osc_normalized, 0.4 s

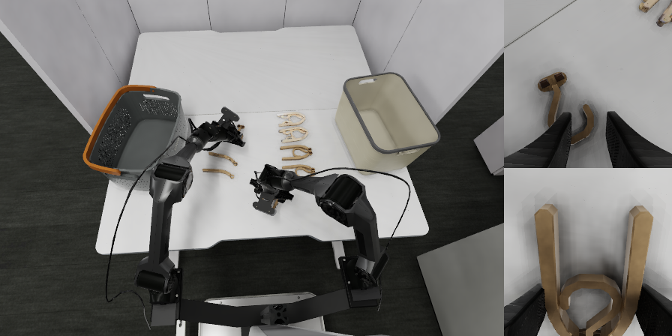R 295 -57 15, 16 -12 -98, 48 88 -3, 67. L 560 62 57, 48 -50 -72, -71 -71 1, 27. Camera -117 46 993, 48 -3 -88, -6 -100 0

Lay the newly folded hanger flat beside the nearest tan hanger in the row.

[0.000, -0.095, 0.266, 0.012, 0.006, -0.190, -0.12, 0.000, 0.000, 0.000, 0.000, 0.000, 0.000, 0.44]
